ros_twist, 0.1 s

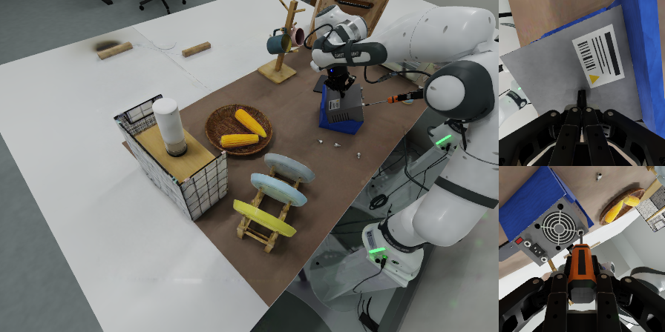R 289 37 219, 74 44 -51, -14 84 52, 25. L 482 73 131, -46 -27 -85, 86 11 -50, 0. Camera 254 958 743, 34 -44 -83, -72 -69 8

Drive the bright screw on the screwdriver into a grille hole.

right_twist: {linear: {x: -0.001, y: -0.001, z: 0.004}, angular: {x: 0.00, y: 0.00, z: 0.00}}
right_gripper: {position: 0.000}
left_twist: {linear: {x: 0.000, y: 0.000, z: 0.000}, angular: {x: 0.00, y: 0.00, z: 0.00}}
left_gripper: {position: 0.000}
